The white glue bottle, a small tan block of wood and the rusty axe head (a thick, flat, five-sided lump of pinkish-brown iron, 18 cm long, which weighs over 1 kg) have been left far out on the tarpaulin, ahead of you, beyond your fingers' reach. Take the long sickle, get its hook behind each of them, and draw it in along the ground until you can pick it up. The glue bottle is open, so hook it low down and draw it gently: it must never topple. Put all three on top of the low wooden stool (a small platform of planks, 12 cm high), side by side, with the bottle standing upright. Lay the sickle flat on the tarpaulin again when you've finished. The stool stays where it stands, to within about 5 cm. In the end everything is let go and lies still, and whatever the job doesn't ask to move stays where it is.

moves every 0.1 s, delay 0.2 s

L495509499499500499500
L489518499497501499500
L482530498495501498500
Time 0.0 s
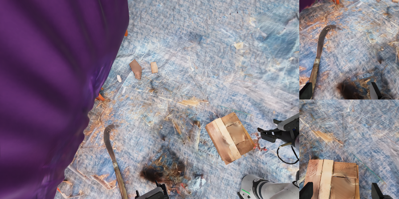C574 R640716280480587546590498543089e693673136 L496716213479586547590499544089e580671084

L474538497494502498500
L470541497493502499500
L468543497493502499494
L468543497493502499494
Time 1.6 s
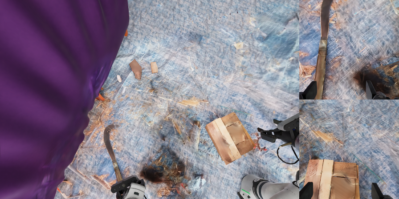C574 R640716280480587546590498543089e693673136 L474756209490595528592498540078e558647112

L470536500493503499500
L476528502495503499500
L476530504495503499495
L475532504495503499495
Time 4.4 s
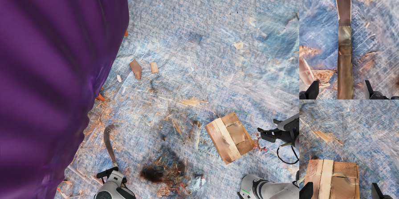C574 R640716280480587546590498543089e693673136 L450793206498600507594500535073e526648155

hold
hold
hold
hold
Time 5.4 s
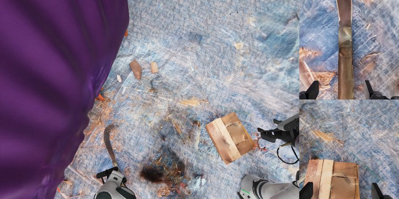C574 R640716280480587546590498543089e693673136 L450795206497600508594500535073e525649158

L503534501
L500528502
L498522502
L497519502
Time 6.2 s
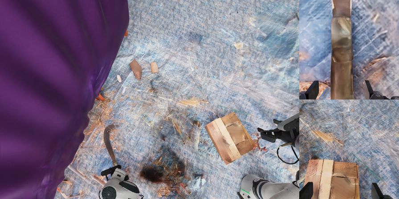C574 R640716280480587546590498543089e693673136 L451812206497600506594501535073e518656170

L500503502
L500501502
L501500502
L501500502
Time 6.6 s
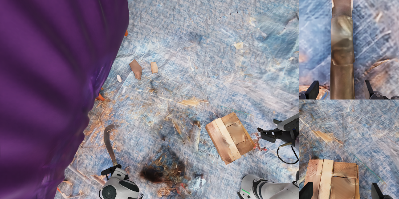C574 R640716280480587546590498543089e693673136 L450814206497600505594501535073e516658171

L501500501501500499460
L501500501501500499460
L501499500501500500460
L501499500501500500460
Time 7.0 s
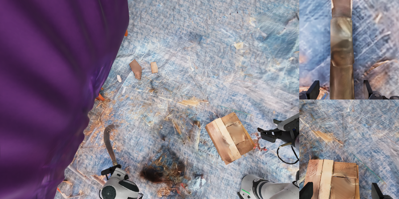C574 R640716280480587546590498543089e693673136 L450814207497600506594500535061e515658171

L501499500500500500460
L503498499500500500460
L503498498500500500465
L503498498500500500465
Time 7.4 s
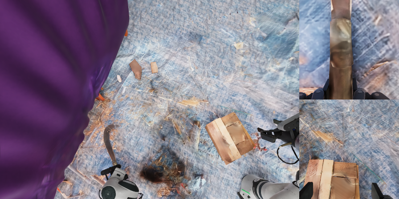C574 R640716280480587546590498543089e693673136 L450814207497600507594500535035e515657170

L503498498500500500465
L503498498
L503498498
L503498498
L503498498
L504487501
L506477505502499500490
L507455514505499501490
L508436522507499502490
L509422531509498503490
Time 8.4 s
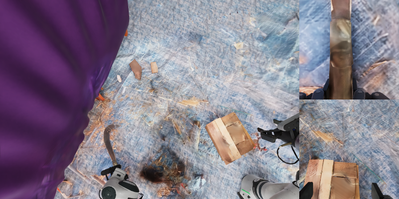C574 R640716280480587546590498543089e693673136 L450812208497600508594500535036e517656169

L511416535510497503490
L511417537512497503490
L511420538513497503490
L508425541513498503490
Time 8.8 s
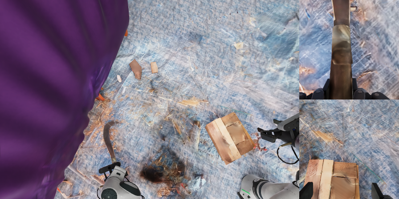C574 R640716280480587546590498543089e693673136 L450793217492598517594501535036e525649159

L507428544512498503490
L506433551512497503490
L505436558511497502490
L506441564510496502490
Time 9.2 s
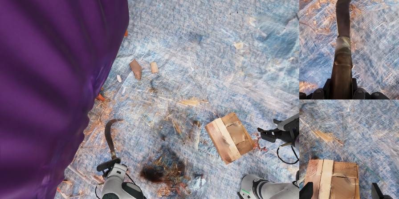C574 R640716280480587546590498543089e693673136 L451773229487594530593501536036e533645148

L507444568510496502490
L517446565509495502490
L526446561509493502490
L528452554508493502490
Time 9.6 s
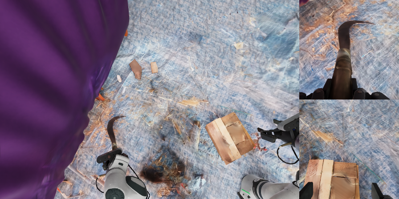C574 R640716280480587546590498543089e693673136 L454757246483590540593501538036e537644146

L526456549507492503490
L523462544507492503490
L514470534505493502490
L513472534505494502490
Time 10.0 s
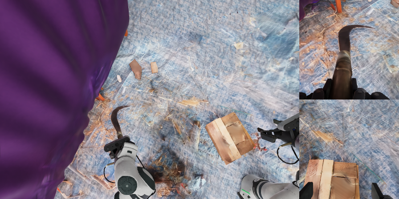C574 R640716280480587546590498543089e693673136 L463746261480587544591500542035e540644145

L514471537506494502490
L517468542506493503490
L513471537506494503490
L513472538506494503490
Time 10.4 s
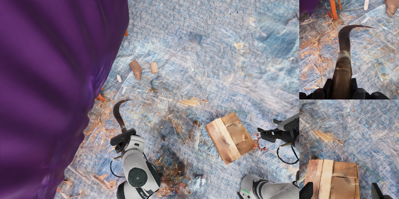C574 R640716280480587546590498543089e693673136 L470741269477586546589500545035e541644146

L510474537506494502490
L509475537506494502490
L507477536505494502490
L504479533505494502490
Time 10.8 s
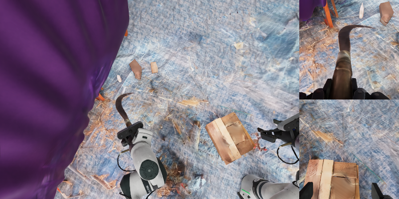C574 R640716280480587546590498543089e693673136 L476736277474584548588500548035e542644147

L499483526504495501490
L497485522503496501490
L496485520503496501490
L497485520503496501490
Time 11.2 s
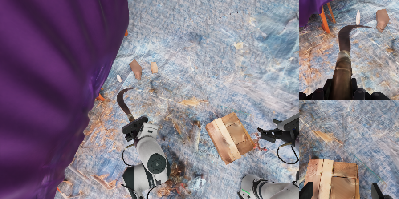C574 R640716280480587546590498543089e693673136 L480733283472582549587500550035e542644148

L498485520503496501490
L498485520503496501490
L498485520503496501490
L498486519503496501490
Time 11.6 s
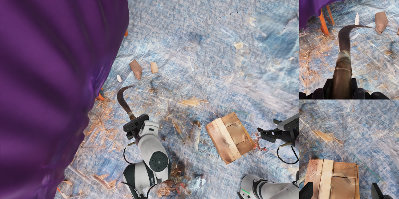C574 R640716280480587546590498543089e693673136 L481732285471582550586500550035e542644149

L496487517502496501490
L495488515502496501490
L493489513502496501490
L493489512502497500490
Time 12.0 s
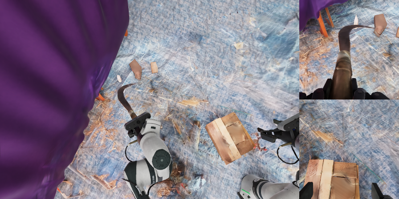C574 R640716280480587546590498543089e693673136 L483731287470581550586500551035e542644150

L493489511501497500490
L493489511502497500490
L494490510501497500490
L496494507
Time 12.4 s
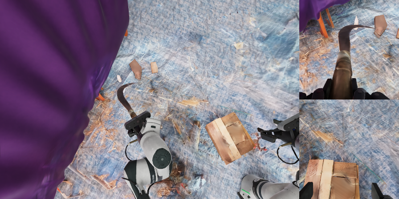C574 R640716280480587546590498543089e693673136 L482730288470581550586500552035e542644150

L498498503
hold
hold
hold
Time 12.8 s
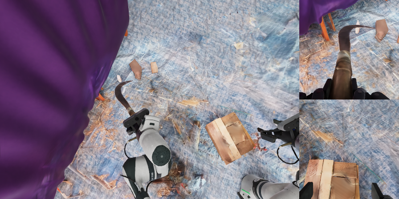C574 R640716280480587546590498543089e693673136 L481728290468580550584499554035e541644152

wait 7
L495502508
L489504517
L482507530501501501490
L476510541
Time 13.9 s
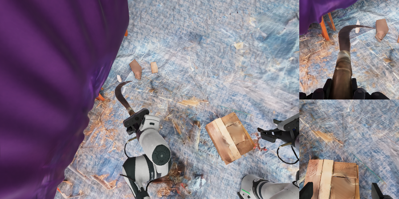C574 R640716280480587546590498543089e693673136 L481728291468580550584500554035e541645153

L478510540
L476512545
L475512547
L478510541
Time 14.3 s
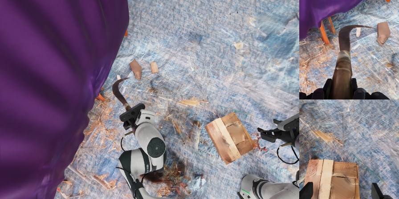C574 R640716280480587546590498543089e693673136 L476730298468580550584500554035e537647160

L477514542501501501490
L475517543
L480514534
L479517535
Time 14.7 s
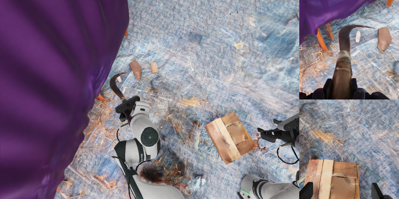C574 R640716280480587546590498543089e693673136 L470733308468580551584499554035e531651169

L478520536501501502490
L477523537
L477526538
L478528538
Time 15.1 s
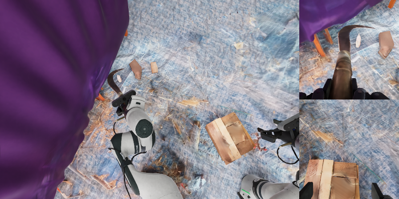C574 R640716280480587546590498543089e693673136 L465737316468579552584499554035e527657177

L480528538
L483533534
L486537530499503501490
L491540522498503501490
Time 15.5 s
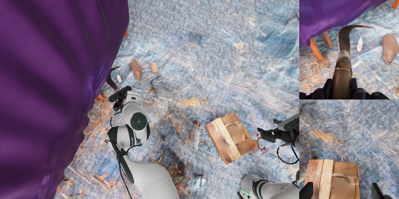C574 R640716280480587546590498543089e693673136 L459745324468580551584498555035e522664185

L495541517497503501490
L497543513497503500490
L498544511497503500490
L503545503496503499490
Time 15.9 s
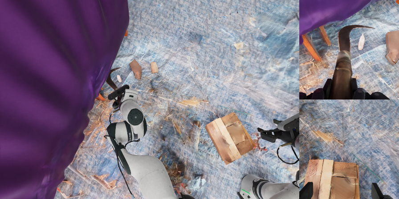C574 R640716280480587546590498543089e693673136 L457756328469581550583498555035e519671191

L507546497495503499490
L509541493495503499490
L511545490494503498490
L513551486493503498490
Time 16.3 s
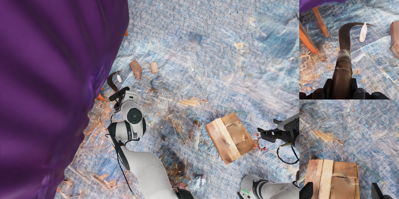C574 R640716280480587546590498543089e693673136 L457767327471584546583498555035e517675194

L514553484493503497490
L515557484492503497490
L515558484493503497490
L514555486493503497490
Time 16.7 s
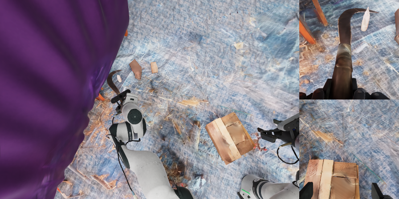C574 R640716280480587546590498543089e693673136 L459777324473587542583499555035e516678196

L513553488494503497490
L511550490495503497490
L510545492495503498490
L509540494496503498490
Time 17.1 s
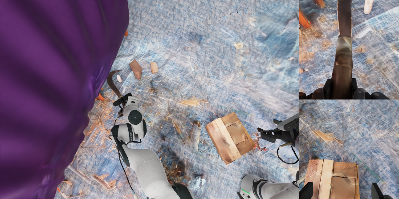C574 R640716280480587546590498543089e693673136 L461790321476590537583499555035e515682198

L508533496497503499490
L507529498498503499490
L506526499498503499490
L505525499498503499490
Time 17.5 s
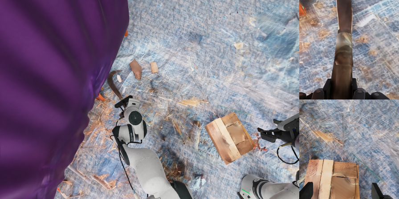C574 R640716280480587546590498543089e693673136 L462798319478591535583499555035e514685199

L505524500498503499490
L505524500498503500490
L505524500498503500490
L505523500498503500490
